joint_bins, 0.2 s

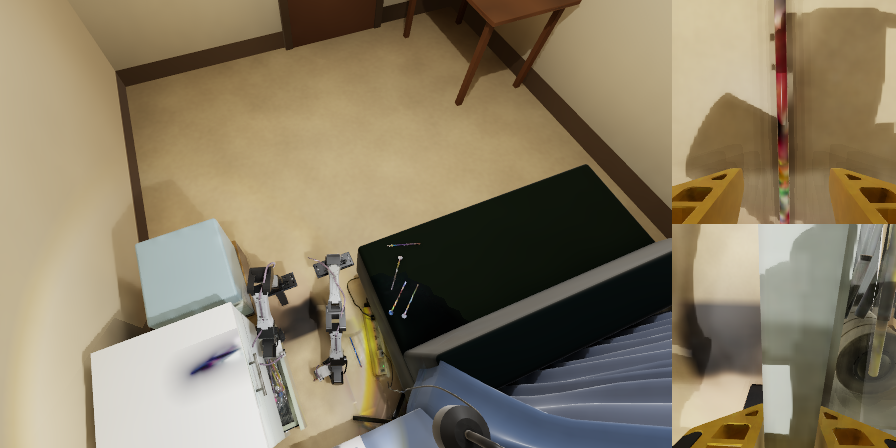R joints -18 100 51 -42 -1 -18, 257 -238 183, -1 3 -100, 1 -100 -3, 19. L joints -19 178 123 -28 16 61, 460 -45 -82, 3 -29 -96, -99 -14 1, 42. Camera 609 -64 1914, -43 17 -89, 36 93 0

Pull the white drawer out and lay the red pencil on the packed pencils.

128 128 128 128 128 128 0 128 136 138 127 128 129 115
